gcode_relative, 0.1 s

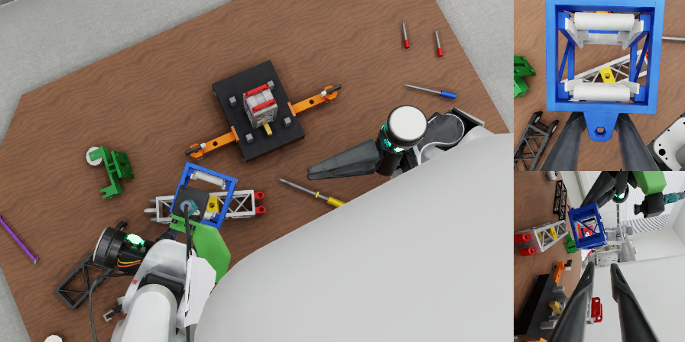R 222 -71 135, 18 98 0, 15 -3 99, 15. L 242 78 107, 47 -40 -79, -69 -72 -5, 20. Camera 151 45 817, 15 -8 -99, -45 -89 0

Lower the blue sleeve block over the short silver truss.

T1 G91 G1 X-0.1 Y4.1 Z-0.6 A-0.7 B-1.4 C1.3 S15.2
T2 G91 G1 X-1.3 Y-2.8 Z-0.7 A0.0 B-0.1 C-1.2 S0.0
